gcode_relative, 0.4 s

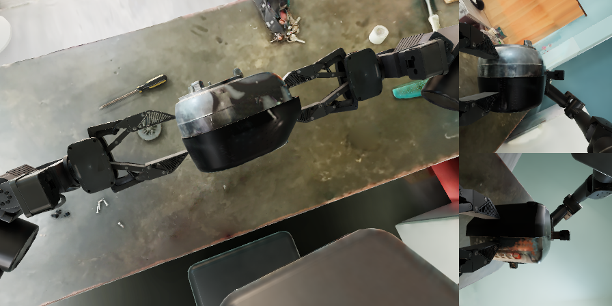R 357 -126 196, 2 99 -15, 88 6 48, 40. L 355 66 204, 4 -100 -8, -87 0 -49, 56. Camera 167 39 653, 28 -10 -96, -33 -95 0

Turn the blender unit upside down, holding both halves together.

T1 G91 G1 X-48.5 Y10.6 Z1.2 A0.5 B36.3 C0.0 S29.0
T2 G91 G1 X-42.2 Y11.7 Z-4.1 A-1.6 B35.9 C-4.0 S46.3
